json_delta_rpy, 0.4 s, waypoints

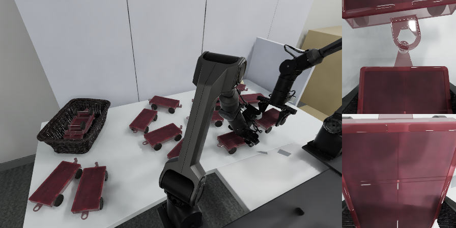R 186 -216 77, -12 25 -96, -99 -13 9, 74. L 176 -95 28, 1 -58 -82, -100 -1 -1, 73. Camera -229 435 569, 74 -33 -58, -41 -91 0

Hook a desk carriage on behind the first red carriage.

{"right": {"position": {"x": 0.6, "y": 2.0, "z": -12.0}, "rotation": {"roll": 0.7, "pitch": 0.3, "yaw": -1.1}, "grip": 0.62}, "left": {"position": {"x": 0.1, "y": 0.1, "z": -0.1}, "grip": 0.62}}
